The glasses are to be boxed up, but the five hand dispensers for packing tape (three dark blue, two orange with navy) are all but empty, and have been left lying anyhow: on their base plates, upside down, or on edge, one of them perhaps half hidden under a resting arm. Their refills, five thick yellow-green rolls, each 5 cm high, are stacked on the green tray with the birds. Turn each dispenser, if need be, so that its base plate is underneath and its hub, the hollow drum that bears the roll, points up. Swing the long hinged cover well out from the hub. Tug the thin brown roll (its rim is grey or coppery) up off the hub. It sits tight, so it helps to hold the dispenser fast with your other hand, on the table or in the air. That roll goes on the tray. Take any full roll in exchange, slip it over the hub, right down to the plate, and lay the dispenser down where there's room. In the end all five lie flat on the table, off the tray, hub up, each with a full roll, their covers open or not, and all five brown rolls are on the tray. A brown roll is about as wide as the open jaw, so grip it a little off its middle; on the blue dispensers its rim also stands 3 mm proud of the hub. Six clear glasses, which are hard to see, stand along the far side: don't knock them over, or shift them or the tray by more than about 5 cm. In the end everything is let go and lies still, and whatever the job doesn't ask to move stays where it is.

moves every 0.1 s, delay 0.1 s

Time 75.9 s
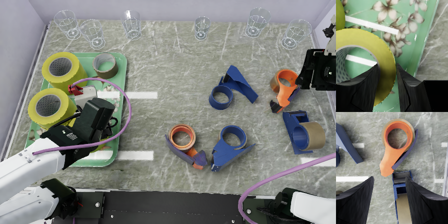C566 R599637337499575566600501500050 L444668315482573566597501525027

L504481497
L507471496
L509461496
L506462501
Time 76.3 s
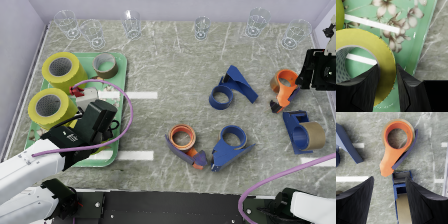C566 R599637337499575566600501500050 L445667312482574565597502524027

L503466506504498499490
L499475506504497500490
L498480505503498501490
L500479508505498500490
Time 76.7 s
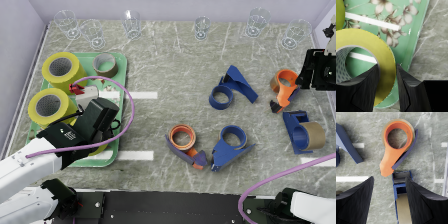C566 R599637337499575566600501500050 L446663311482575563597502524027

L501478510506498500490
L510471513506502499490
L518468512506506499490
L530473512504511500490
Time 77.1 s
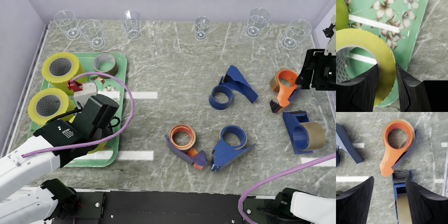C566 R599637337499575566600501500050 L447658313482573566597501525027

L538480510502514501490
L541488510500516502490
L542491511500516502490
L544492512500516502490
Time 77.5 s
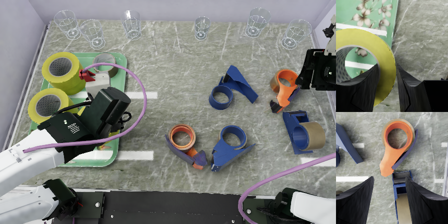C566 R599637337499575566600501500050 L459651316491571570599499513027

L548490513501517500490
L552491515502518499490
L554492515502519498490
L555494515502519497490
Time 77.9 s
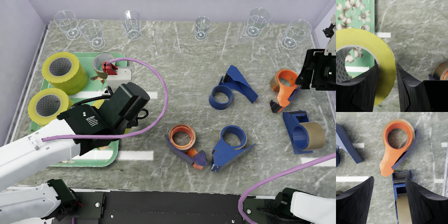C566 R599637337499575566600501500050 L470648319499571571600502500027

L557495514502520497490
L559496514502520496490
L560496514502521496490
L561496515502521495490
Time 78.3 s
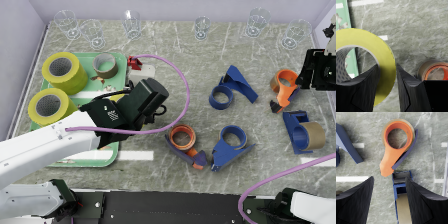C566 R599637337499575566600501500050 L484648322508570571599503486027

L561495515502521495490
L561494514503521495490
L562493513503522495490
L563493513503522495490
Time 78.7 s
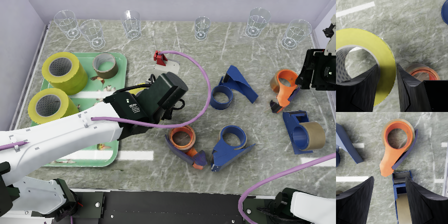C566 R599637337499575566600501500050 L498648326519570569596503471027

L563493513503522495490
L564493513503522494490
L564492512503523494490
L564492511503523494490
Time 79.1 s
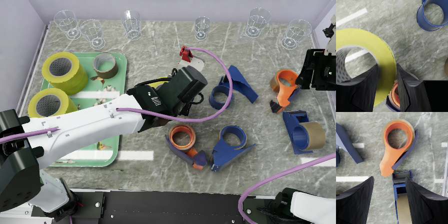C566 R599637337499575566600501500050 L512649329529569566590503457027

L564491511503523494490
L564490511503523493490
L565490510503523493490
L563491509503523493490
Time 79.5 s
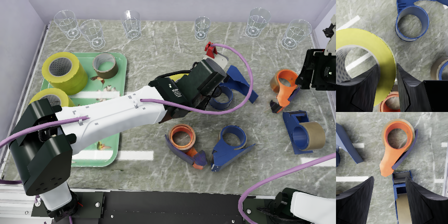C566 R599637337499575566600501500050 L527649333539569561583503444027

L559491507503522494490
L549492503502520494490
L542492501502518495490
L536492499502516495490
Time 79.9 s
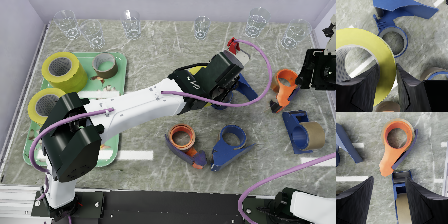C566 R599637337499575566600501500050 L540649336548567556575502434027

L534492499502515495490
L532492499502514495490
L529492498501513495490
L527493497501512495490
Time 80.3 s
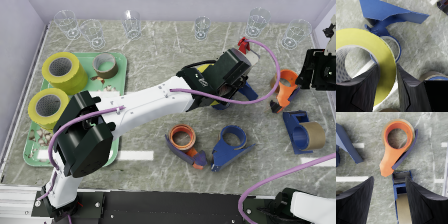C566 R599637337499575566600501500050 L546650337551567553570503429027

L525494497501511494490
L525495496502511494490
L525496496502511494490
L524494496502511494490
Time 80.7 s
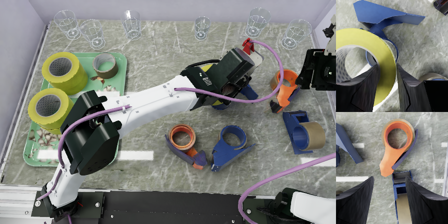C566 R599637337499575566600501500050 L548651337552568551568503427027

L523490497502510493490
L521487498502509492490
L520486498502508492490
L519486498502508492490
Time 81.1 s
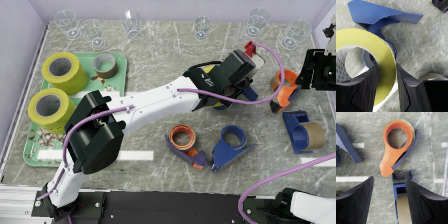C566 R599637337499575566600501500050 L549653337553569549566503425027

L519486498503508492490
L518487499503507493490
L515488500503505494490
L511491501502503495490
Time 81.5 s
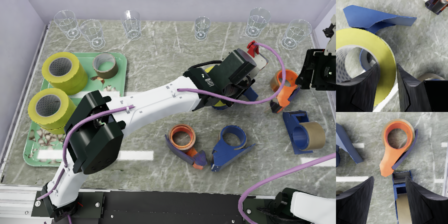C566 R599637337499575566600501500050 L551651336557567547563501422027

L507494501501502497490
L502499501
hold
L498502501
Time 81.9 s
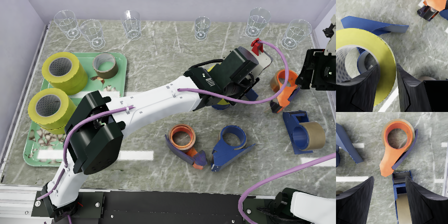C566 R599637337499575566600501500050 L554649336561564546560500420027

L498502501
L498502501
L498501500
hold
hold
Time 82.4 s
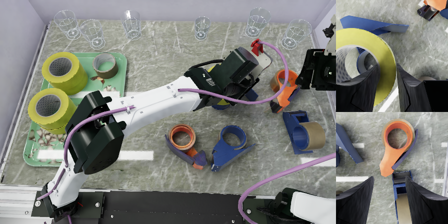C566 R599637337499575566600501500050 L554649336561564546560500420027

hold
L499500497
L499501494
L499501494
L498502492499499501490
L498502489498499502490
L497502490
L496505493498498502490
L494507496499498501490
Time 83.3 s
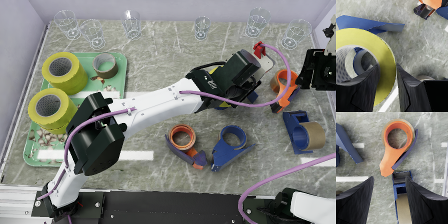C566 R599637337499575566600501500050 L555650334562565545559500419027

L493508498499497501490
L493511498499497501490
L493514498499497501490
L493514498499497501490
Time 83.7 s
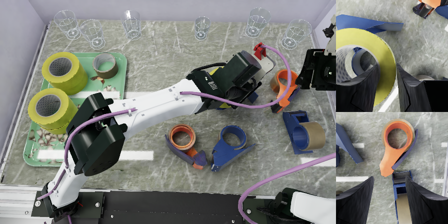C566 R599637337499575566600501500050 L555650333562565545559500419027

L494515498499497501490
L494515498
L495514498
L494517498
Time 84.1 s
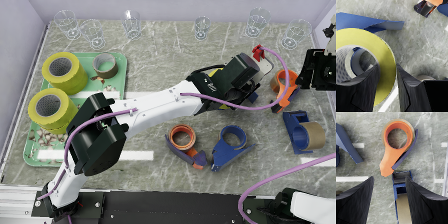C566 R599637337499575566600501500050 L555652333562565545559500419027

L494518498499498501490
L495518498
L496518499498498502490
L498518501497498503490
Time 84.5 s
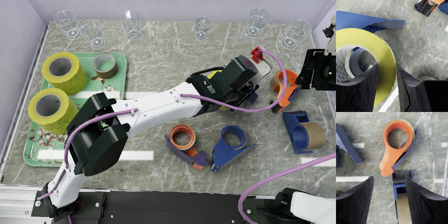C566 R599637337500575566600501500050 L555654333562564545559500419027

L498517501497498503490
L500516502497498503490
L501512502497498502490
L501505502498498501490
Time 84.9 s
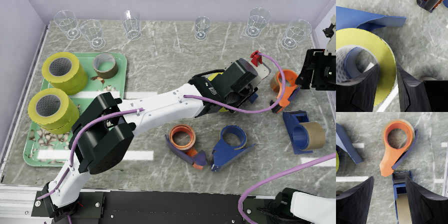C566 R599637337500575566600501500050 L555658333560567544559500419027

L500505503498498502490
L497508502497498503490
L497509502497497503490
L496512501496498504490
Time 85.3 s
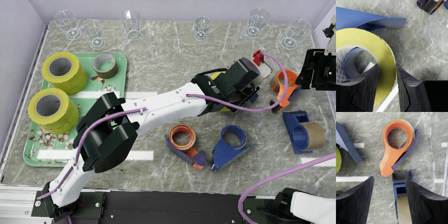C566 R599637337500575566600501500050 L557659334560567544559500419027

L496514500496498504490
L496512499496498504490
L496512499496498504490
L496513499495498504490
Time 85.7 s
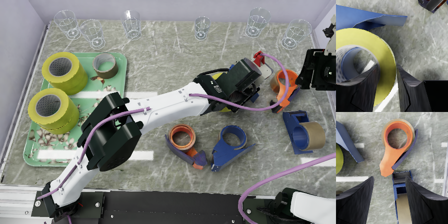C566 R599637337500575566600501500050 L557661334558569543559501419027

L496510499496498504490
L495509499496498503490
L494508498497498503490
L494506498497498502490
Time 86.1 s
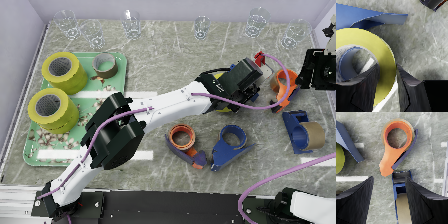C566 R599637337500575566600501500050 L558662335557571542559501419027

L494506498497498502490
L495506498497498502490
L495505499498498502490
L496504499
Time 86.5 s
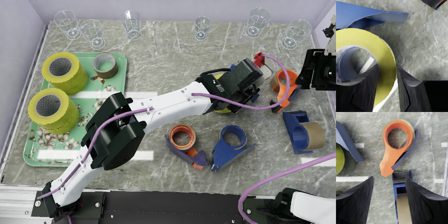C566 R599637337500575566600501500050 L557663334556571542560500420027

L496504500
L497503500
L497503500
L498502501
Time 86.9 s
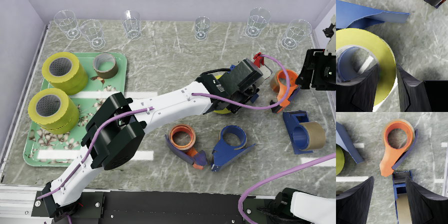C566 R599637337500575566600501500050 L557663334555572542560500420027

L498502501
L498502501
L499501501
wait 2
L499501501500500500520
L499501500500500500520
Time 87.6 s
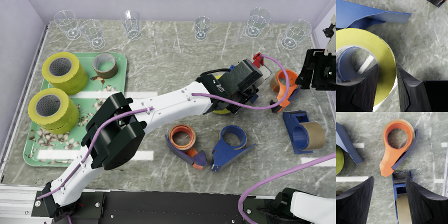C566 R599637337500575566600501500050 L556663334555573542561500421028

L500500500500500500518
L499502498
L499503497
L499503497
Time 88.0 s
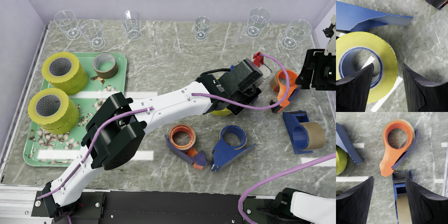C566 R599637337500575566600501500050 L557663335555572543562501421046

L499503497
R488502496500502500492 L498488497
R476505492500503500492 L497473497498499501500
R463507488501505500494 L486465496498498501500
R457509484501506501500 L475462494498496500500
R459508483502508500500 L458473490497495502500
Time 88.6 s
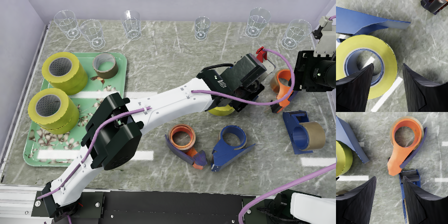C566 R591638336500576565600500500042 L557657335555571544562501421046

R462507485502510500500 L448479488497494502500
R464509485502511500500 L446484488497493501500
R464510485502512500500 L448489489498493501500
R466511484502513500500 L452491490499494500500
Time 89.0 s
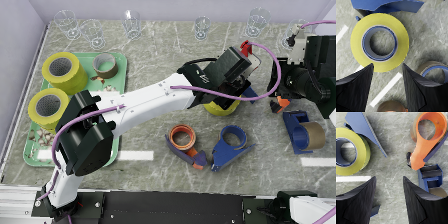C566 R576639332502575566600500498042 L542651333551573545565501424046

R466511485502513500500 L454492491499494499500
R467511485502513500500 L453492491500494499500
R468511485502513500500 L453491491500493499500
R469513484501514499500 L453491491500494499500
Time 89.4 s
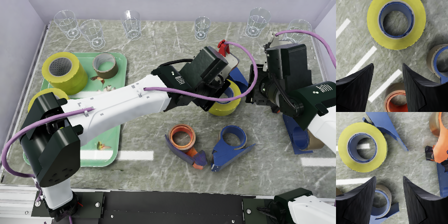C566 R561641329504574567600500494042 L528649331548574547569501428046

R470517483500514499500 L453492491500494499500
R470519483499514498500 L452494491499494499500
R471516484500514497500 L452496490499494500500
R471512485501514497500 L452497489498495500500
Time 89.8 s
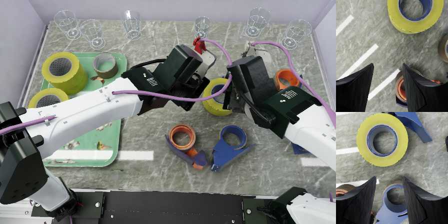C566 R547645324507574567599501488042 L513645331545574550574501433046

R470507487502514498500 L453498487498495500500
R470504488503514498500 L452500486498496501500
R471504488502513498500 L452502484497496502500
R471506487502513497500 L452504483496497502500
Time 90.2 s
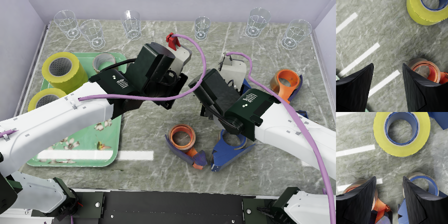C566 R533648321511574566598501482042 L499641330543572555579500439046

R472507486502512496500 L451506482495498503500
R480506488502511496500 L450508481495498503500
R487504490502510495500 L450509480494498504500
R494502492502510495500 L451509479494499504500
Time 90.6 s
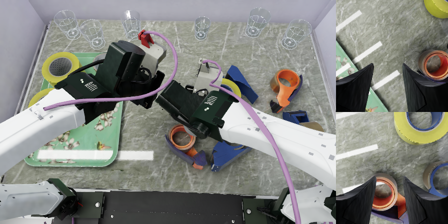C566 R520650317515574565597502476042 L485638329539571558583500444046

R494501493503509495500 L452509479493499504500
R493503492502507494500 L453511478493499503500
R493504492502506494500 L453512477493499503500
R493504493502506494500 L455513477492500503500
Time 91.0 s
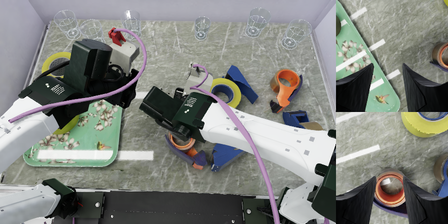C566 R514651315518574565595503470042 L470635328535571561586501449046

R495503493502506494500 L459513477492501503500
R499501494502505494500 L471514480492502503500
R499502494502505493500 L478517480492503502500
R499503494503505493500 L483518480492504502500
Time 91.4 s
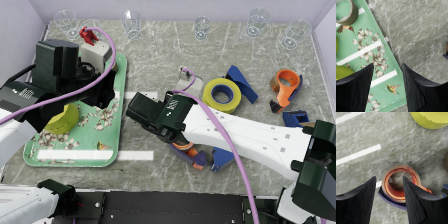C566 R508653314520574564594504467042 L457632327531571563589502454046

R497503495503504493500 L483517482492503501500
R499504494502504493500 L485516483492503501500
R503502496502503493500 L491515484493503500500
R507502498502503493500 L494515485493503500500
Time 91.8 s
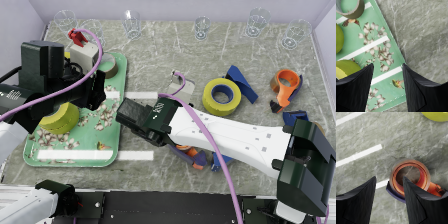C566 R502654313521574564593504465042 L450633326530572562589502455046

R509504498503502492500 L495515485493503500500
R510506498503502492500 L494515486493503500500
R509506498503502492500 L493515486493503500500
R508506499502502493500 L494514486494503500500
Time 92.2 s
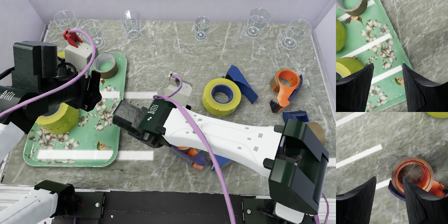C566 R501656312522574564593504463042 L448633325529573562589502455046

R509503500502502493500 L497514486494503499500
R510501500503501493500 L501514487494503499500
R511499500503501493500 L503515488494503499500
R511498500502500493500 L504516488493503499500
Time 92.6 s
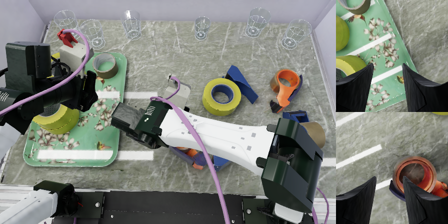C566 R501657312523574563592504462042 L446632324529572563590503456046

R512499500502500493500 L503517488493503499500
R512499500502500493500 L503517488493503499500
R511499500502500494500 L503515489494503500500
R508500499501500495500 L502509493496502500500
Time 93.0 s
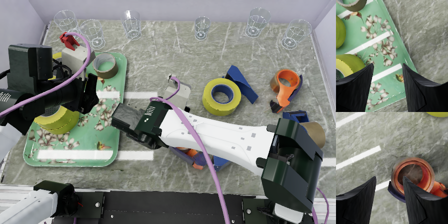C566 R502657312525573564592502462042 L446634323530574560589501454046

R506501499501500497500 L501504497
R503501499
R502501500
R501502500
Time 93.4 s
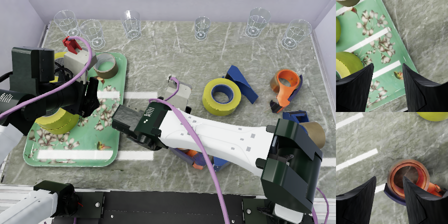C566 R503656312527571565592499462042 L446636321531576557588500453046

R501502499
R501502499
R501502499
R501502499
R501502499
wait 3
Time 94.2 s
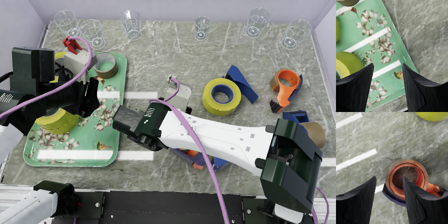C566 R504657312528571565592499462042 L446636321531576557588499453046

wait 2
R502509501499509500500
R505519503499517500500
R504529503499519500500
R503533503500518500500
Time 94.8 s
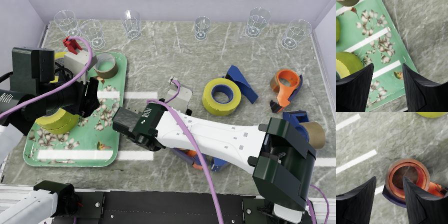C566 R504661312533571563590498456042 L446636321531576557588499453046

R502527501500513502500
R499521502500508503500
R498511503500505503500
R498508503500503503500
